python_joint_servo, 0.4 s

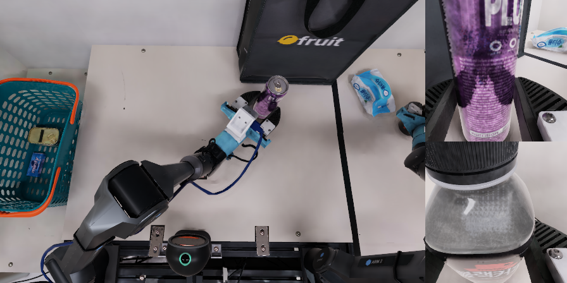R joints -41 108 -49 2 -26 0, 384 -606 217, 67 -57 -48, -65 -76 -1, 64. L joints -50 137 -71 -6 -55 3, 419 -162 205, 72 -69 -9, -69 -72 0, 57. Camera 126 -8 860, 26 -1 -96, 1 -100 1
right.servo_j([-0.711, 1.891, -0.859, 0.031, -0.447, -0.002])
right.gripper.move(0.064)
left.servo_j([-0.868, 2.386, -1.243, -0.105, -0.963, 0.052])
left.gripper.move(0.057)

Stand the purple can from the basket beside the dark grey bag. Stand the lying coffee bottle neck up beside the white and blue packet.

right.servo_j([-0.702, 1.924, -0.846, 0.050, -0.518, -0.020])
right.gripper.move(0.023)
left.servo_j([-0.870, 2.419, -1.248, -0.084, -1.043, 0.036])
left.gripper.move(0.016)
